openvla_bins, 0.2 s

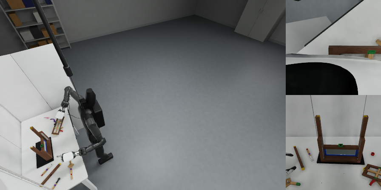R -1102 299 1902, -16 37 92, -9 92 -38, 19, tips -58 133 172, -53 175 166, -41 122 106, -58 127 97, -85 124 93. L -880 646 1493, -89 19 42, -44 -6 -90, 53, tips -5 115 188, -5 189 182, 5 124 115, 24 130 113, 45 130 116. Camera 1692, 0 -70 -72

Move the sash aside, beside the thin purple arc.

115 119 125 124 128 143 0 128 128 128 128 128 128 128 128 128 128 128 128 128 128 128 128 128 128 128 129 128 133 128 128 128 128 128 128 128 128 128 128 128 128 128 128 128
